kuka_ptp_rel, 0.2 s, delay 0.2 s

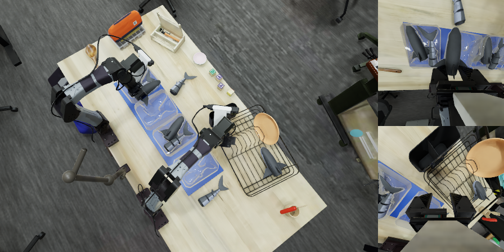R joints 11 113 99 -55 4 -35, 465 -171 126, 37 0 -93, 66 -71 26, 69. L joints 7 78 69 -71 7 2, 265 258 152, 18 -9 -98, 8 -99 11, 47. Camera 180 -306 1258, 16 24 -96, 82 -57 0

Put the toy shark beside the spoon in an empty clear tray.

R: PTP_REL {A1 -2.41, A2 1.48, A3 1.67, A4 0.55, A5 -0.59, A6 -4.52}
R: GRIP(70.0)
L: PTP_REL {A1 -3.56, A2 0.41, A3 -1.00, A4 1.60, A5 -0.80, A6 -5.13}
L: GRIP(3.7)
